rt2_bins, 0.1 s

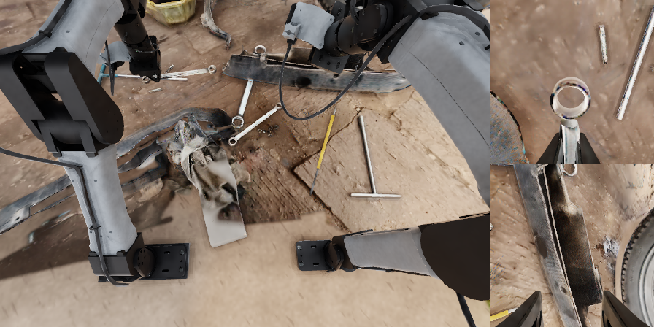R 445 -183 260, 68 2 -73, 70 -31 64, 41. L 492 237 124, 10 7 -99, 99 11 10, 11. Camera 55 1 598, 33 -3 -94, -3 -100 2

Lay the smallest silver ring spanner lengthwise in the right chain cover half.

0 128 128 128 128 128 128 145 132 117 131 127 122 121 255
